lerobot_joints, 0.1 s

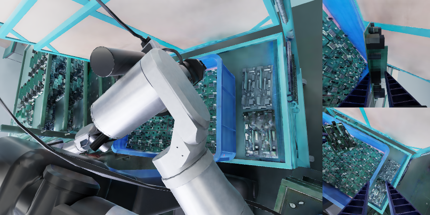R joints 5 -64 -32 -138 -84 86 -93, 314 -298 436, 47 33 -82, 59 -81 0, 35. L joints -8 40 -58 -123 -42 39 -69, 344 9 292, 82 -45 -36, 32 -16 93, 30. Camera 138 -555 839, 18 64 -75, 14 -77 -62
{"right_j1.pos": 4.8, "right_j2.pos": -63.6, "right_j3.pos": -31.9, "right_j4.pos": -137.7, "right_j5.pos": -84.3, "right_j6.pos": 86.4, "right_j7.pos": -92.7, "right_grip.pos": 34, "left_j1.pos": -7.6, "left_j2.pos": 40.0, "left_j3.pos": -57.8, "left_j4.pos": -123.3, "left_j5.pos": -41.9, "left_j6.pos": 39.2, "left_j7.pos": -69.0, "left_grip.pos": 29}

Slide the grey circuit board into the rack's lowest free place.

{"right_j1.pos": 4.8, "right_j2.pos": -63.6, "right_j3.pos": -31.9, "right_j4.pos": -137.7, "right_j5.pos": -84.3, "right_j6.pos": 86.4, "right_j7.pos": -92.7, "right_grip.pos": 35, "left_j1.pos": -0.2, "left_j2.pos": 37.2, "left_j3.pos": -52.1, "left_j4.pos": -123.0, "left_j5.pos": -49.9, "left_j6.pos": 50.9, "left_j7.pos": -77.8, "left_grip.pos": 0}
